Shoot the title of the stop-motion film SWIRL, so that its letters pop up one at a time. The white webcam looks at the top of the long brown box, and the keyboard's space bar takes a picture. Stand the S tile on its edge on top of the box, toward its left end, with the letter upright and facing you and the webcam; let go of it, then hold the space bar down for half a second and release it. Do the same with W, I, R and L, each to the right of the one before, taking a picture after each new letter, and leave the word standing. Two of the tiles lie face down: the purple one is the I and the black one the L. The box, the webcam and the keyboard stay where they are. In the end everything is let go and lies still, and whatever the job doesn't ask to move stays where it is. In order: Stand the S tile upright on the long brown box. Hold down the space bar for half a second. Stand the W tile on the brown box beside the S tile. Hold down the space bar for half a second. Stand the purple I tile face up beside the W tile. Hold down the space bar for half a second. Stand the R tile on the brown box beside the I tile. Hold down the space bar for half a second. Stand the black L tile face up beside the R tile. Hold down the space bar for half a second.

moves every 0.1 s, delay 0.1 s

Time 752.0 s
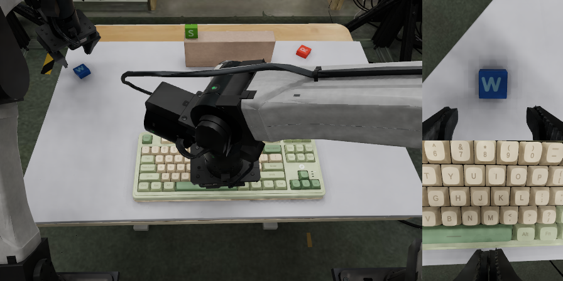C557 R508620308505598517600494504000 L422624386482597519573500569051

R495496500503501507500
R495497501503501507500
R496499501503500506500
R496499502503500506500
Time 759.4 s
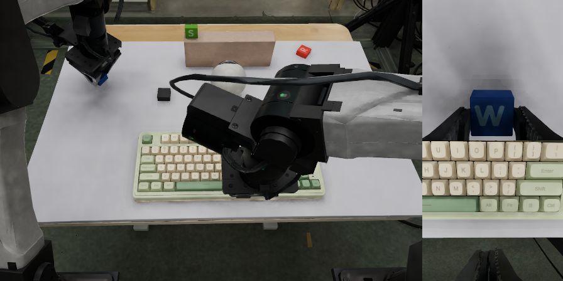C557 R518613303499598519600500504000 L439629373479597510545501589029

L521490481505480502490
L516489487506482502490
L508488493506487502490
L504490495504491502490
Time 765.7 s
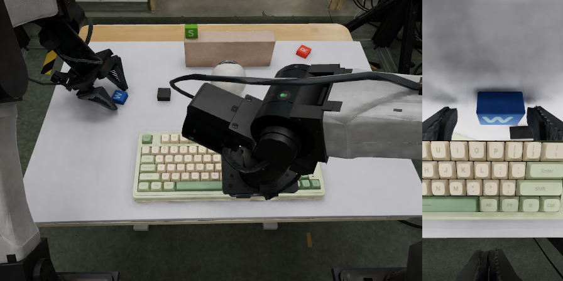C557 R518613303499598519600500504000 L449635365547588489526499596051

L497499501499499495500
L498498500499499495500
L500496499499499496500
L501495499500500497500
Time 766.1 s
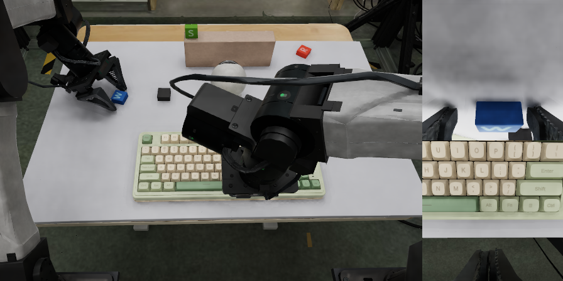C557 R518613303499598519600500504000 L448636366548587489525499597051

L502495499500500497500
L502495499500500497500
L502495499500500497500
L501496499
L501496499
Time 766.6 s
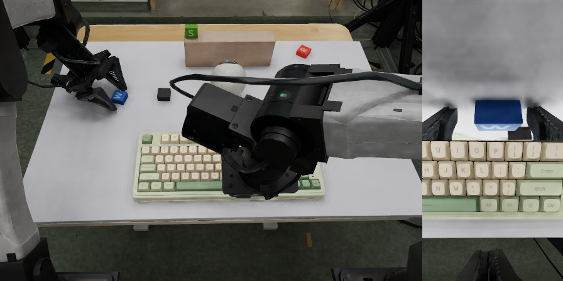C557 R518613303499598519600500504000 L448636366550586489525498597051

L500497499
L500498500
L500498501
hold
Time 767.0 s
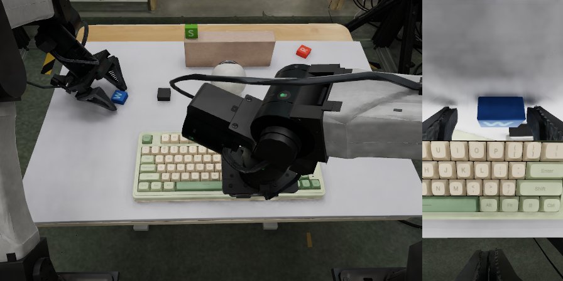C557 R518613303499598519600500504000 L448635365551585488525498597051

hold
hold
hold
L500500500500500500470
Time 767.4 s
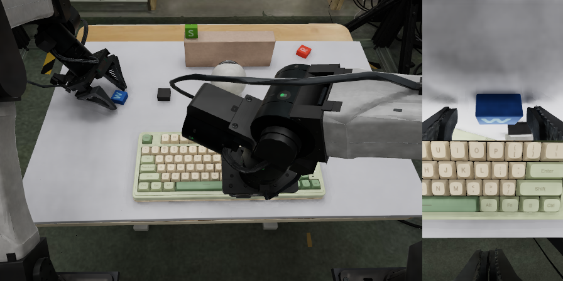C557 R518613303499598519600500504000 L448635365551585489525498597051

L500500500500500500470
L500501500500500500484
L500501500500500500493
L500501500500500500493
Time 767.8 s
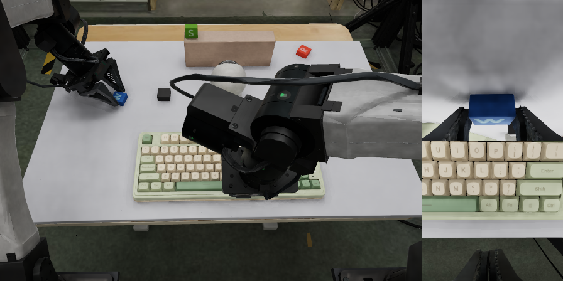C557 R518613303499598519600500504000 L448635365551585489525498597029

L500501500500500500493
L500490500
L500479500
L499477498500504506490
L498480496501507511490
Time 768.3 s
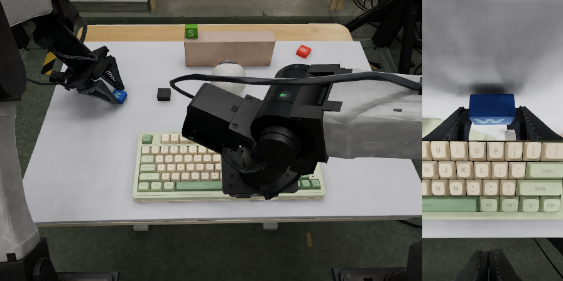C557 R518613303499598519600500504000 L448631366551586489525497597029

L500483495502512516490
L503483495504515520490
L508479500507518522490
L509477502509518523490
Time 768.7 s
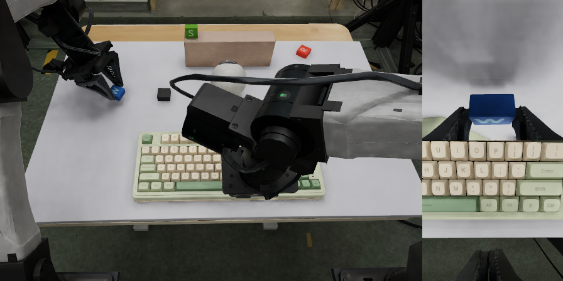C557 R518613303499598519600500504000 L449630366536592484537501593029

L508473506512518523490
L507471509514518523490
L509469513516518522490
L510467517518518522490
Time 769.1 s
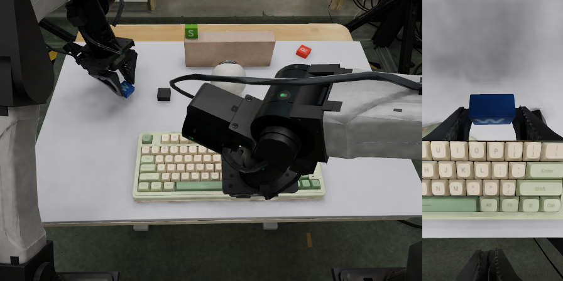C557 R518613303499598519600500504000 L455627367515598487554503584029

L513467518519518520490
L514466520521518519490
L516465523523518518490
L518463527524518517490
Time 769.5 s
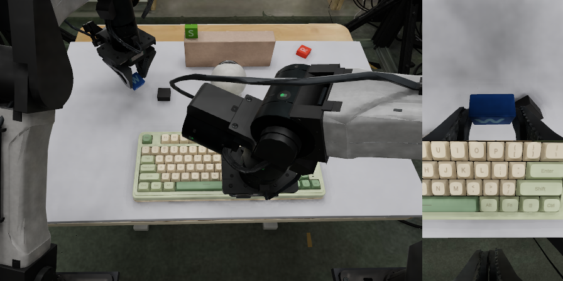C557 R518613303499598519600500504000 L462623370497600498569504572029

L521463529525518516490
L523462531526517515490
L524460532528517514490
L526457534529517513490
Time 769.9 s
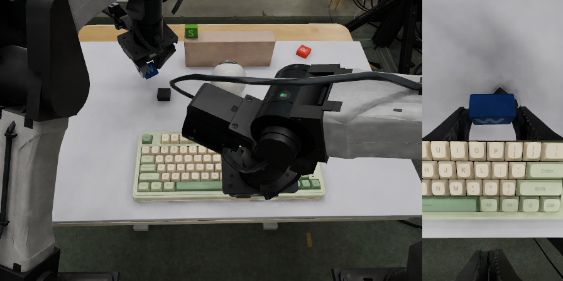C557 R518613303499598519600500504000 L470620374485598515581504558029

L528454536530518511490
L529455536530518511490
L531455536530517510490
L532455536530517509490
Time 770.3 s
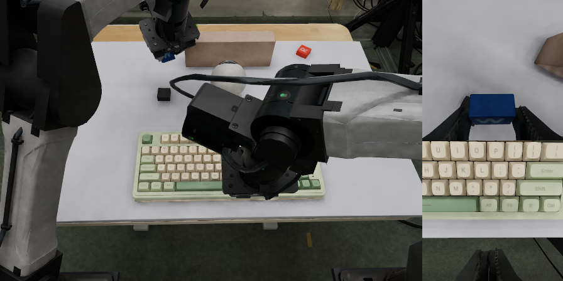C557 R518613303499598519600500504000 L480614381482591537591502541029

L522460529525512506490
L523458530525511504490
L526454532527512503490
L523455528525510502490
